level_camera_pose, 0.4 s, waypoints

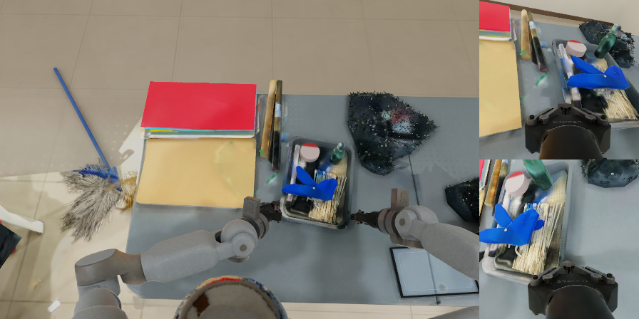R 347 1226 434, -30 88 38, 94 34 -4, 0. L 123 1220 484, 44 66 61, 90 -28 -35, 0. Camera 1253, 0 89 46, 100 0 0
R587806359470588538594534496000 L531805371544566561590472465000

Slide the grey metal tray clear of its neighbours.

R574805339474587541590537479000 L528804357558565549579469447000
